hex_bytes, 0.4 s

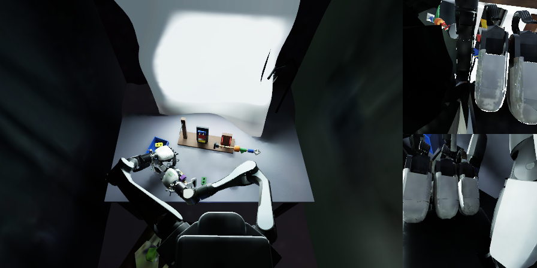R -127 1187 394, -15 98 -13, 74 3 -68, 35, tips 43 106 73, 46 45 79, 22 79 11, 36 77 -2, 48 77 -19. L -173 1223 501, 47 77 -43, 70 -3 71, 25, tips 20 -98 80, 21 -47 81, 16 -73 18, 32 -72 8, 49 -71 -4. Camera 1248, 0 86 51, 100 0 0

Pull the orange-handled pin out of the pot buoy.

7F680A88E80887087EACD800800800800800800800800800800800800800800800800800800800800800E48800800800800800800800800800800800800800800800
